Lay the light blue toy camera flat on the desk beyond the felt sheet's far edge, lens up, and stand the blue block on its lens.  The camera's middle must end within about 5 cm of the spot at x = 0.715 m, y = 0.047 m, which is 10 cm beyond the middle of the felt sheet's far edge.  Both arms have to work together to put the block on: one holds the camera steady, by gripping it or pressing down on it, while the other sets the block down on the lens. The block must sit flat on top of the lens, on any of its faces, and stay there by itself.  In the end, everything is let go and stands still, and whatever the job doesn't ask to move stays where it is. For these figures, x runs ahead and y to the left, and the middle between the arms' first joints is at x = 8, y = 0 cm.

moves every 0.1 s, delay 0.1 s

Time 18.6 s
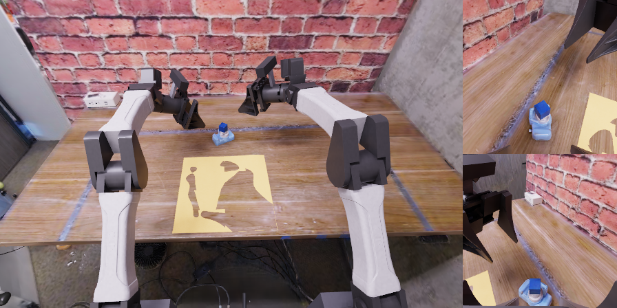C546 R505618421416531544546501589050 L469631418579546541547498412073

R500503500 L500505500
R500503500
R500503500
R500503500
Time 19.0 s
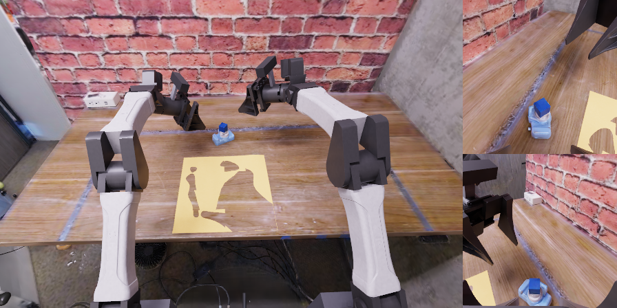C546 R505618421416531544546501589050 L469632418579546541547497412073

R500503500
R500503500
R500503500
R500502500
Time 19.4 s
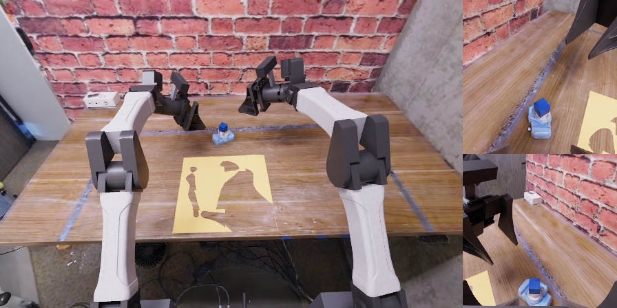C546 R505618421416531544546501589050 L469632418579546541547497412073

R500502500
R500502500
R500502500
R500502500
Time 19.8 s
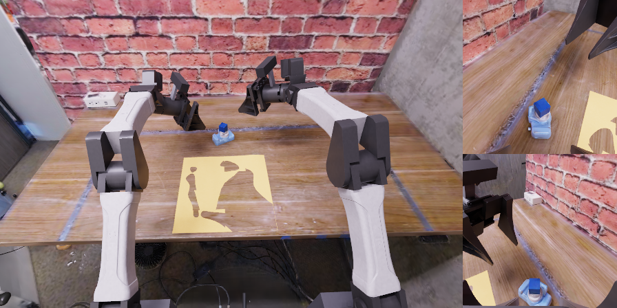C546 R505618421416531544546501589050 L469632418579546541547497412073

R500502500
R500502500
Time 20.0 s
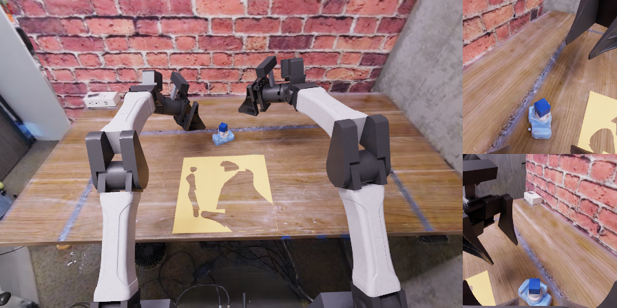C546 R505618421416531544546501589050 L469632418579546541547497412073

done
